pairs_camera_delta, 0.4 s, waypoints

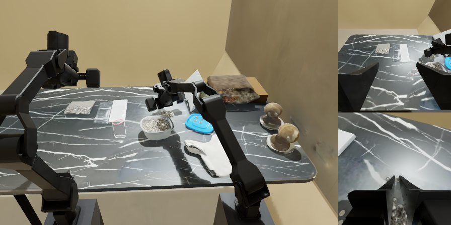R -41 -34 1202, -29 31 91, 89 -26 37, 7. L -326 -103 842, -4 11 99, 100 -2 5, 86. Camera 675, 0 -82 -57

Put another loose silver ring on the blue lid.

R: position x=+4 y=-8 z=-9 rotation rx=-0.4 ry=+0.6 rz=-0.2 grip=-4 | L: position x=+0 y=+0 z=+0
